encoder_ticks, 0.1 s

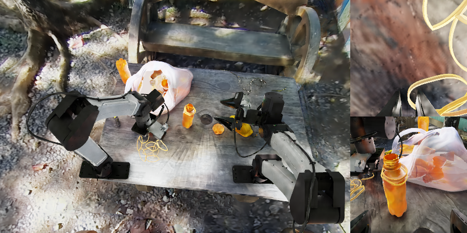R joints 3 51 16 5 -63 -26, 210 -148 163, 34 91 -22, 94 -35 -2, 76. L joints -41 90 46 -46 0 73, 178 157 13, -1 1 -100, -91 40 1, 17. Camera -189 11 878, 46 2 -89, 3 -100 -1
2083,2629,2235,2102,1327,1754,76,1586,3076,2566,1526,2048,2879,17

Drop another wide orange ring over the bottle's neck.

2083,2629,2235,2102,1327,1754,75,1585,3083,2567,1524,2047,2879,12
